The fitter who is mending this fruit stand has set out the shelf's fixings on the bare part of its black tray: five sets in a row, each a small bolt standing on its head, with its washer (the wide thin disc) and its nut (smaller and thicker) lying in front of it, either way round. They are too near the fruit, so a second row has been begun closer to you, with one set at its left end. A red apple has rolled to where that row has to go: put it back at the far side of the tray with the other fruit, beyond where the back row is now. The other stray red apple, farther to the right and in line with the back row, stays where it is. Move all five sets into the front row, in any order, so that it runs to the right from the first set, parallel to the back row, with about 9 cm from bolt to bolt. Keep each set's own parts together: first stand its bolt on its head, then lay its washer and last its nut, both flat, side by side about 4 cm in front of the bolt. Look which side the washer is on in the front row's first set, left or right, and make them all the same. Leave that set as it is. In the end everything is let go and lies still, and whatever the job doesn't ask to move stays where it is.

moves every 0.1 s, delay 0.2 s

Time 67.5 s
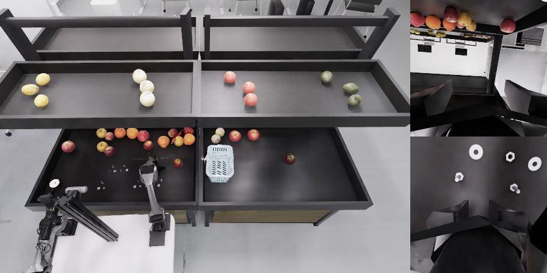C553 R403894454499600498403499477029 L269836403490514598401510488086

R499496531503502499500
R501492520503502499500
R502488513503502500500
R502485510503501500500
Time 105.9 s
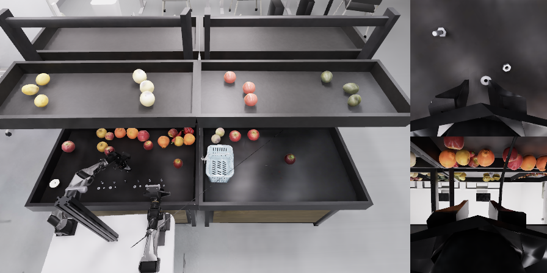C553 R422839406498534594400503497029 L343900469508599507414504551032

L494489507
L495488507
L495488506
L495488506
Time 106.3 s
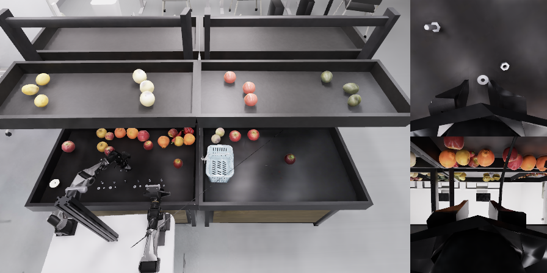C553 R422839406498534594400503497029 L342901470508600506414504550032

L496490505
L498491504
L499493503
L500495502
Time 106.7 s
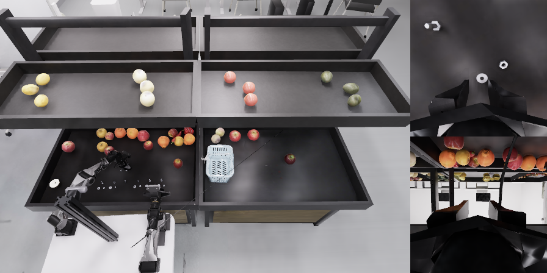C553 R422839406498534594400503497029 L342900471507600506413503550032

L500497501
hold
hold
hold
